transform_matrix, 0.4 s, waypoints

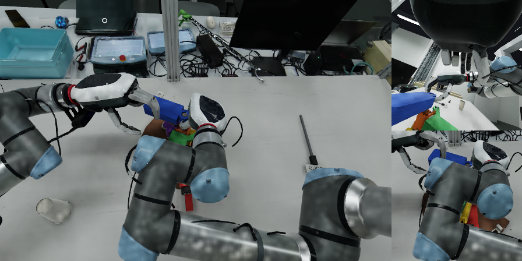R 598 -53 229, 32 64 -70, 90 -44 2, 38, tips -29 110 191, -30 162 193, -52 159 185, -19 106 114, -62 116 85. L 498 62 359, -82 -52 -24, -30 75 -60, 58, tips -66 -93 181, -64 -170 185, -84 -159 173, -37 -102 119, -79 -117 77. Camera 186 -29 844, 50 -7 -86, -6 -100 5
right matrix: 0.294 0.899 0.324 0.598 0.630 -0.437 0.642 -0.053 0.719 0.016 -0.695 0.229; gripper: 0.038; thumb: -0.029 0.110 0.191; index: -0.030 0.162 0.193; middle: -0.052 0.159 0.185; ring: -0.019 0.106 0.114; little: -0.062 0.116 0.085
left matrix: -0.489 -0.296 -0.820 0.498 0.417 0.747 -0.518 0.062 0.766 -0.595 -0.242 0.359; gripper: 0.058; thumb: -0.066 -0.093 0.181; index: -0.064 -0.170 0.185; middle: -0.084 -0.159 0.173; ring: -0.037 -0.102 0.119; little: -0.079 -0.117 0.077

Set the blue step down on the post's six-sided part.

right matrix: 0.298 0.902 0.312 0.596 0.634 -0.432 0.642 -0.053 0.714 0.006 -0.701 0.223; gripper: 0.000; thumb: -0.029 0.109 0.192; index: -0.030 0.161 0.192; ring: -0.018 0.106 0.114
left matrix: -0.487 -0.302 -0.819 0.498 0.419 0.743 -0.523 0.061 0.766 -0.598 -0.236 0.359; gripper: 0.060; thumb: -0.066 -0.094 0.181
